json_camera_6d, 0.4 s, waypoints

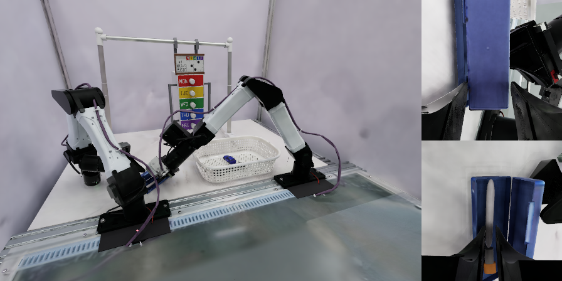R -202 145 736, -71 70 9, -69 -72 9, 10. L -258 125 725, 93 13 33, 30 -79 -53, 50. Camera 456, 0 -91 -40
{"right": {"position": [-0.202, 0.145, 0.736], "rotation": [-0.126, 0.000, -0.992, -0.692, -0.717, 0.088], "gripper": 0.010}, "left": {"position": [-0.258, 0.125, 0.725], "rotation": [-0.194, -0.592, 0.782, 0.301, -0.795, -0.527], "gripper": 0.050}}

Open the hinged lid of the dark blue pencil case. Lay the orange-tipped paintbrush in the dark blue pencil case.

{"right": {"position": [-0.208, 0.143, 0.742], "rotation": [-0.131, -0.010, -0.991, -0.690, -0.717, 0.098], "gripper": 0.008}, "left": {"position": [-0.258, 0.125, 0.725], "rotation": [-0.194, -0.592, 0.782, 0.302, -0.794, -0.527], "gripper": 0.048}}
